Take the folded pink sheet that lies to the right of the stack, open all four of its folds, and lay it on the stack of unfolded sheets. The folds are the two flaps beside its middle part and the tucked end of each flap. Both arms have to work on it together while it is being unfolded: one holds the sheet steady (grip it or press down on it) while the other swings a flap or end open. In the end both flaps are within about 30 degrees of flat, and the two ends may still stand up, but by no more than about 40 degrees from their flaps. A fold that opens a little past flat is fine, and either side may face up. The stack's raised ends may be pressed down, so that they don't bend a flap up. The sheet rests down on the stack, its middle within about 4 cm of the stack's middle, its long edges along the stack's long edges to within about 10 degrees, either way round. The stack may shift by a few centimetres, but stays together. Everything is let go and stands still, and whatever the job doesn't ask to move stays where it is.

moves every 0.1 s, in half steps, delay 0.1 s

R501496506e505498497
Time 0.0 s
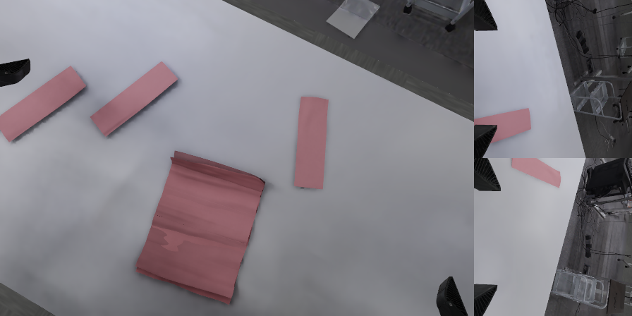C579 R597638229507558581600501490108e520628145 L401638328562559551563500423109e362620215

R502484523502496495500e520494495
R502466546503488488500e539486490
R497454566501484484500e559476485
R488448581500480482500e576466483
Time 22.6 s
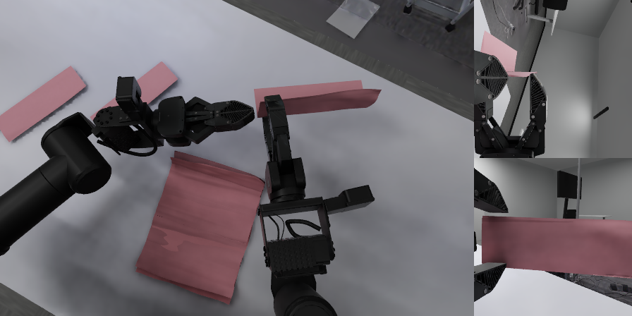C579 R512639298487521597503598479066e556613160 L505638294599487509506479402000e383630227

hold
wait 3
L503502501502500499500
L510500502501500497500
L514498502
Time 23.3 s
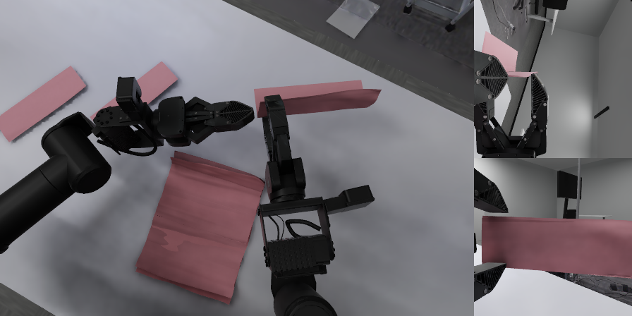C579 R512639298487521597503598479066e556613160 L505639294599487509506479402000e383630228

L515498499
L509498500
L506500499502500499500e497498512
R496500500 L507500501509500500500e497496517
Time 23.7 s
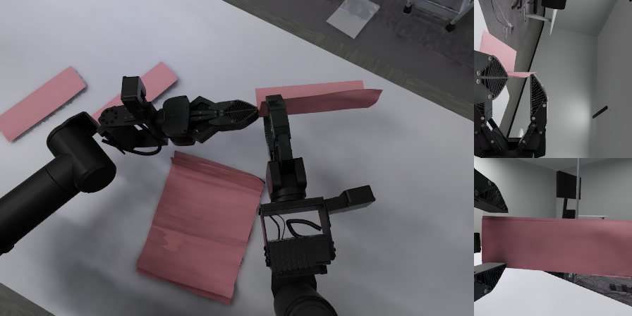C579 R513639298487521597503598479066e556613160 L507638294599486509506479402000e384631229

R495502498 L505500502514502502500
R493502499 L503500505522502505500
R492500497 L502500508527502505500
R492502497 L503500510530500503500
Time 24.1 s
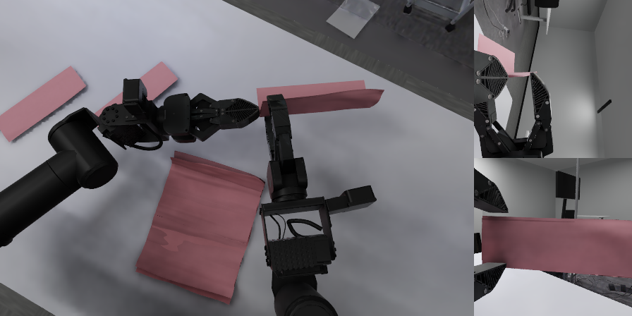C579 R513639298488521597503598479066e556613160 L507639295599487507505492400000e384630232

R492502497 L501500511533500504500
R492502497 L499500512531500505500
R492502497 L496498511533500504500
R492502497 L491498509523500502500
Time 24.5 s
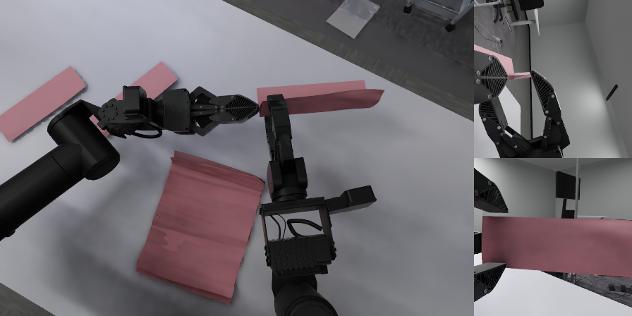C579 R513639298488521597503598479066e556613160 L507639297599489503505515401000e385630236

R493502499 L487498506510500502500
R497502499 L488500503505500502500
L494500501505500502500
L496502500505500502500
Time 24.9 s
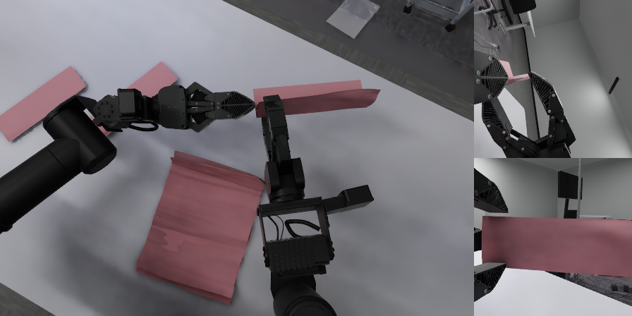C579 R512639298486521597503598479066e556613160 L505638298599490502505524403000e385629237

L496500500
L496500502504500500500
L500500500
hold
